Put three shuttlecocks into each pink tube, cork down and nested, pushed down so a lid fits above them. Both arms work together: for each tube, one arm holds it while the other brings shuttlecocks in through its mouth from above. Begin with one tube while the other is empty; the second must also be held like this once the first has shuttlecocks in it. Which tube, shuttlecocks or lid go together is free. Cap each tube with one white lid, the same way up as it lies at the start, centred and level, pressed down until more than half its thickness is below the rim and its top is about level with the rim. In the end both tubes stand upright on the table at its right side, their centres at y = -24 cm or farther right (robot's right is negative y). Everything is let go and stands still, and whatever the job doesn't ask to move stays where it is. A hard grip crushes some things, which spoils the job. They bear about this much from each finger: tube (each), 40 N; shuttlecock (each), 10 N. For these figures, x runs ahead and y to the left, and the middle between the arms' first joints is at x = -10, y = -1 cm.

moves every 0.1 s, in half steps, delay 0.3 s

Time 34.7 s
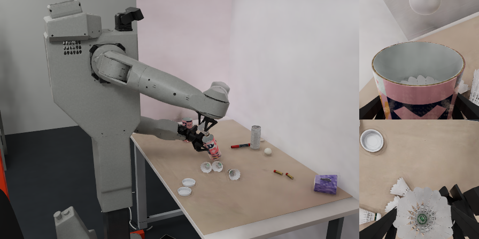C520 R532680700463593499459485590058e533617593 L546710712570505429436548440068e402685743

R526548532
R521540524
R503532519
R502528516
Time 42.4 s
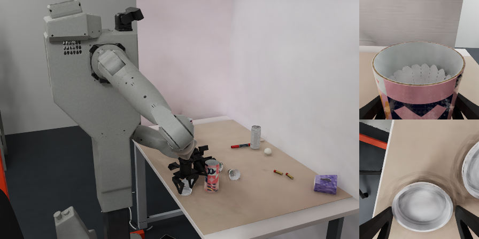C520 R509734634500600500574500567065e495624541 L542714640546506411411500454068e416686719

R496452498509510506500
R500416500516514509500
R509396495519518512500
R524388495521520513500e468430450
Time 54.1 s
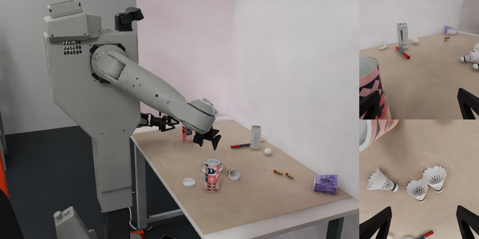C520 R536697672508598518414498551075e517617559 L497703777596505474474500404089e347667759

R513528557498476495500 L494520547498490499500
R503534545498484499500 L498520536499492502500
R502540527498492499500 L506514528500494500500
R505542515498496499500 L508508523
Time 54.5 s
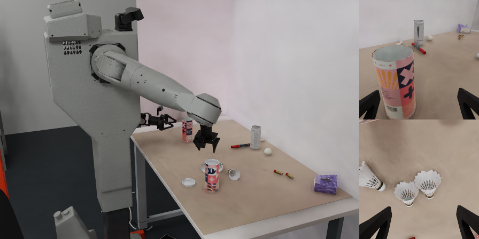C520 R536703679506598517406500534075e522614566 L494707789598507482482500402089e346667759

R500536511 L507510520500496500500
R500528511500498500500e494530510 L505510515500496500500
R503518510e491528507 L503506510
R495520507 L505506504
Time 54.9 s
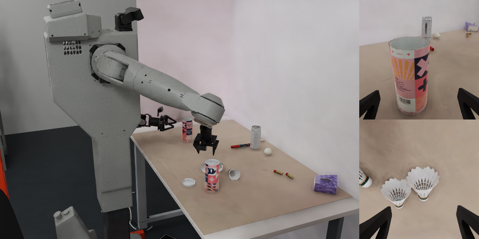C520 R536711682504599516404499530075e525617573 L495710794599507484484500401089e348668759

R496520500 L508508501
R503514503 L510508502498498499500
R505512504 L511510500
R502514505 L509510499
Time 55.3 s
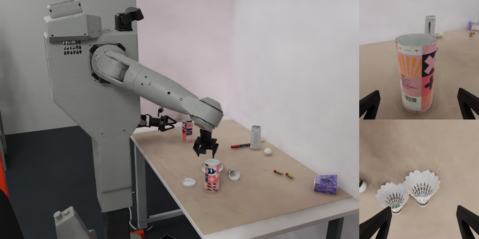C520 R536715684504599516404500529075e524621574 L496711796599507486486500401089e350669759

R500512504 L507508499
R500506504e494514500 L504504500
Re494510500
hold
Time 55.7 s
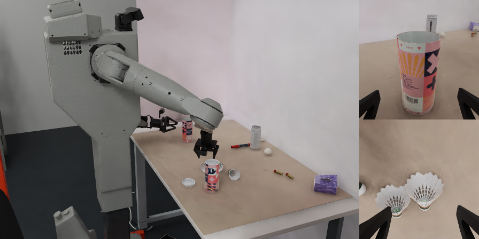C520 R537717684505599516404500529075e524622575 L497712796599507486486499401089e352670759

hold
hold
R504498500
hold
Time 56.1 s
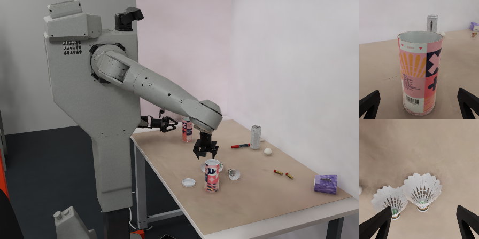C520 R536718685504599517404500529075e523623575 L498712796599506487487499401089e353670759

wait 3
R503520503500496500500 L526500495
R504540506500492500500 L551502491
R504554510501494498500 L572500488
R500554515 L578496493
R497540512e490536515 L559494498
R494534509e485536509 L545496501
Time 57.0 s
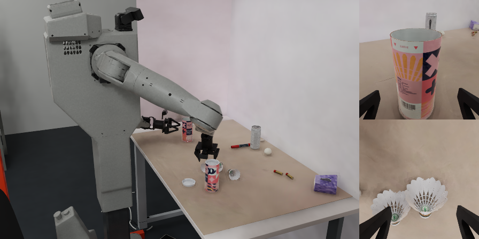C520 R538723685505599516403500526075e524625577 L505714793599507485485499401089e358673759

R490536504 L539500499502498501500
R493526501497498501481 L524506499501498503489
R494508504499498502481 L510500496500500500489
R496500505502500501490 L502498501500498500477
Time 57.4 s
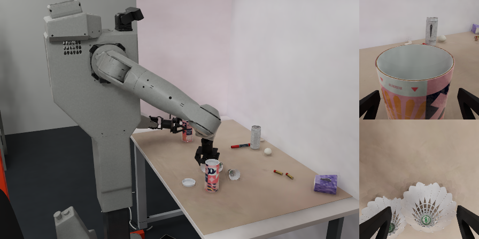C520 R538730687505598517403500526075e523629580 L515713793599506486486500401089e366676759

Re493510497 L499498502500498500483
R500488500498508506500 L497500501500500500492
R496476498494514510500 L499500502500500500494
R493454501492524514500 L502482496501502498494
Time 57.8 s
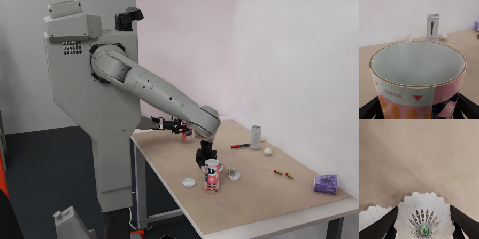C520 R538732687504599517403500525058e522630581 L517714792599507487487500401068e368676758

R495436507494532515500 L505464487501506498494
R502414520498536510500 L516468461505518493504
R500410526500538506500 L524484441510528491500
R491446516500522504500 L518500460506518496500
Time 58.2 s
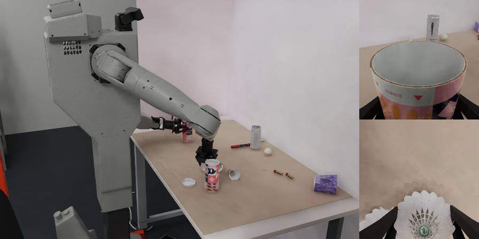C520 R536726686497599510409493541058e523629582 L518711791599506486486501401068e369676759

R487462505500520504500 L523496464507518494500
R487454505498528506500 L527494450508526490500
R489454511500522504500e510480497 L525496454507522492500
R498452516498518510500 L526494457507520492500
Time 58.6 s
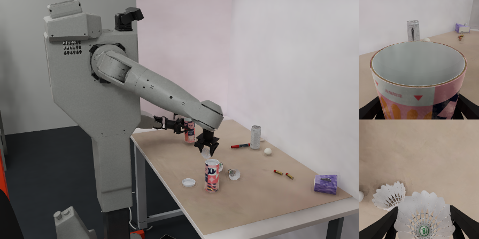C520 R536713690496599510419491559058e526625582 L521709781596503471471506404068e372676761

R499454513494520519500 L528494447511526489500
R499466513496514516500 L526498452509524493500
R504470510494516515500 L529492456507522492500
R497464514492520520500 L530494447508526490500
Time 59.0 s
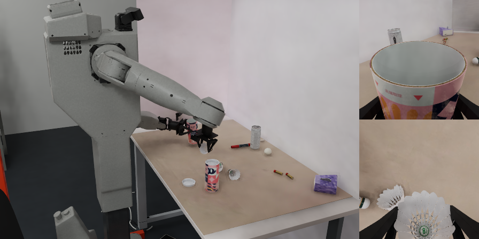C520 R533704691487599508431485571058e528622583 L525710770589500454454514412068e378677763

R499470513494514515500 L527496455507522492500
R505468515494514515500e504502517 L529494451508520490500
R497464514491520522500e504506517 L530494443509526489500
R495478513494516519500 L525496454507522492500
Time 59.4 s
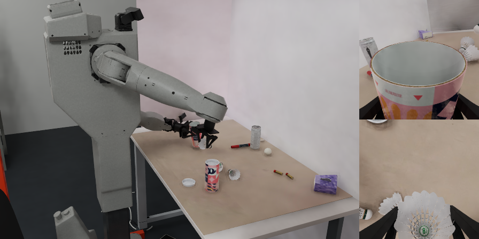C520 R533698692476597504441482579058e530618586 L530710759580499440441520422068e387677764

R491480516493516517500 L532490453506522491500
R489470521491522518500 L531492446508526490500
R495470522495518513500e502508516 L526496457507520492500
R493470527495518513500e501514520 L531492450508522490500e557504482
